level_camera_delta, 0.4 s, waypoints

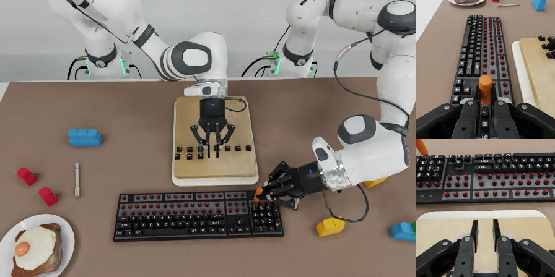R 29 787 513, 3 66 -75, -100 1 -2, 22. L 155 753 367, -82 57 -3, -4 -1 100, 14. Camera 876, 2 81 59, 100 -2 0

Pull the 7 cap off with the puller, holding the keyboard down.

R579508446503499502501 L500500500500500500486
